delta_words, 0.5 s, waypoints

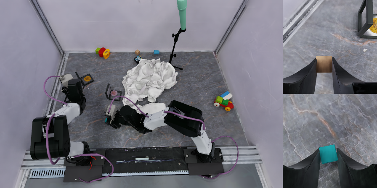R -170 863 332, -92 35 21, 22 -2 98, 28. L -378 815 478, -57 47 67, 78 5 63, 24. Camera 902, 2 86 51, 100 -2 0

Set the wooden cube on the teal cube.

R right 4 down 20 near 3 tipnear 2 cw 1 tipright 2 close 20 L right 5 up 10 away 7 tipaway 3 cw 2 close 16
